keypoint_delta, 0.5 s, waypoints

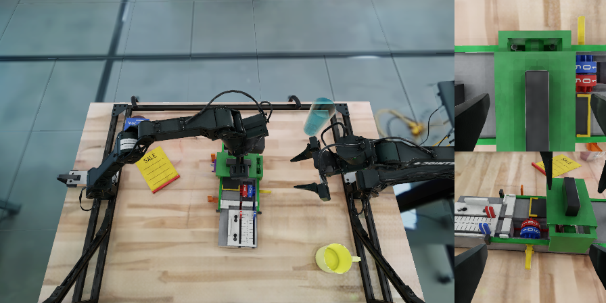R 206 743 268, -85 53 -2, -2 0 100, 81. L 50 789 334, 29 96 -1, -4 0 -100, 80. Camera 937, -1 91 42, 100 1 0

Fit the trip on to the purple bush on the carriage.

R500500500 L478459497502500539499500460
